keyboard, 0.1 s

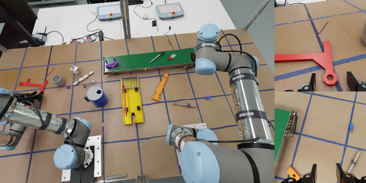R 349 714 486, 23 97 10, 37 1 -93, 35. L -808 990 456, 11 53 84, 99 0 -13, 54. Camera 1019, -2 91 42, 100 2 0

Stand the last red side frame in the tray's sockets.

R> x1 L> f1 w1
